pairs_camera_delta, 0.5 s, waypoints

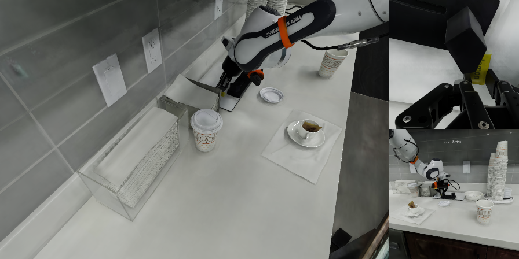R 93 -158 895, -37 54 76, -28 71 -64, 24. Camera 576, 1 -67 -74

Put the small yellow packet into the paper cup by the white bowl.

position x=+3 y=-21 z=-31 rotation rx=-0.5 ry=-0.1 rz=-0.6 grip=+1
